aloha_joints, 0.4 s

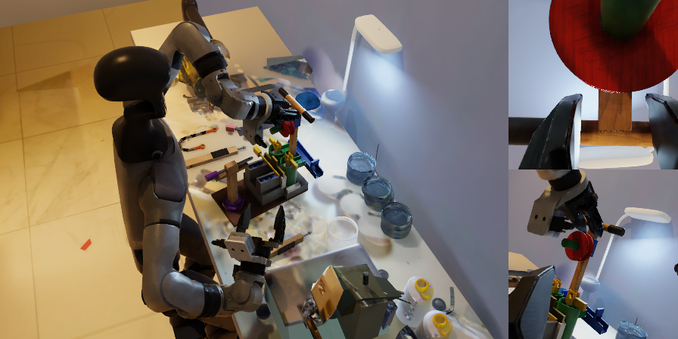R joints 20 -68 14 -2 85 -70 66, 182 -200 217, 49 78 40, 71 -62 34, 69. L joints -145 36 -114 -22 11 28 -71, 335 26 249, 85 19 -50, -22 98 0, 34. Camera -43 -771 1028, 22 63 -75, 94 -33 0
[-2.533, 0.627, -1.997, -0.390, 0.194, 0.485, -1.235, 0.42, 0.352, -1.186, 0.240, -0.035, 1.485, -1.221, 1.153, 0.85]

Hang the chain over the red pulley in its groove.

[-2.581, 0.636, -1.955, -0.444, 0.152, 0.498, -1.281, 0.43, 0.352, -1.186, 0.240, -0.035, 1.485, -1.221, 1.153, 0.86]
